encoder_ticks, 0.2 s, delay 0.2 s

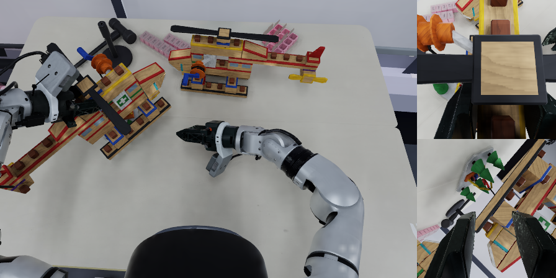R joints -73 -37 73 26 -68 -25 -21, 350 52 109, 27 89 -37, -56 46 70, 33. L joints -96 86 -78 20 -69 33 -53, 365 217 226, 54 -56 -63, -73 -69 -1, 31. Camera 63 -5 700, 42 1 -91, 1 -100 0
1219,1623,2877,2343,1278,1765,1807,33,958,3029,1161,2275,1264,2427,1442,31

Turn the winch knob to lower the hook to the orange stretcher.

1219,1623,2877,2343,1278,1765,1807,34,908,3022,1160,2300,1286,2465,1407,0
